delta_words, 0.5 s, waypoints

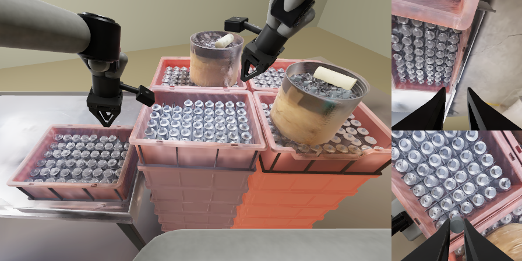R 132 263 458, -29 93 21, 60 1 80, 15. L -230 340 370, -28 96 -7, 17 -2 -98, 23. Base. Camera 1432, 0 71 70, 100 0 0

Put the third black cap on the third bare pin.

R left 48 down 23 near 13 ccw 9 tipright 1 close 6 L left 44 up 10 near 6 tipaway 1 ccw 1 tipright 3 close 1 B500500500
